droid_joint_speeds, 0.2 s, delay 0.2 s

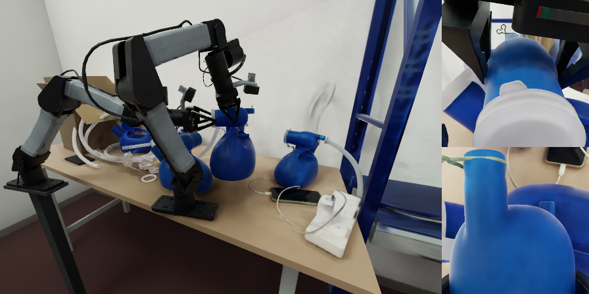R joints -29 65 84 -89 7 45, 165 -426 269, 24 -27 -93, -95 -28 -16, 65. L joints -79 131 106 23 -5 0, 149 -355 260, 28 -96 -3, -96 -28 -1, 93. Camera -431 -527 369, 92 22 -33, 23 -97 0

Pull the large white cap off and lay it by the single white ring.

[0.00, 0.00, 0.00, 0.01, -0.01, 0.03, 0.75, 0.00, -0.03, -0.06, 0.04, -0.01, 0.00, 0.46]
